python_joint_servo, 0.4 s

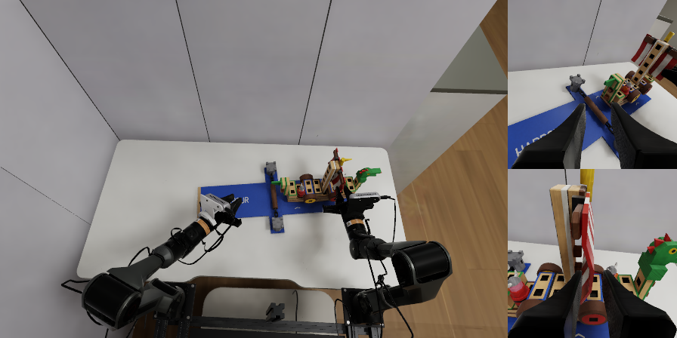R joints 16 90 -13 12 -60 -6, 347 -250 172, 96 9 -26, 10 -99 2, 21. L joints -23 76 -17 23 -38 -34, 286 113 216, 74 -61 -29, -52 -78 33, 26. Camera -82 42 1089, 48 1 -88, 2 -100 0
right.servo_j([0.284, 1.576, -0.220, 0.217, -1.056, -0.112])
right.gripper.move(0.021)
left.servo_j([-0.404, 1.333, -0.300, 0.409, -0.656, -0.602])
left.gripper.move(0.026)

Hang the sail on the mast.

right.servo_j([0.338, 1.384, -0.123, 0.283, -0.998, -0.141])
right.gripper.move(0.022)
left.gripper.move(0.027)
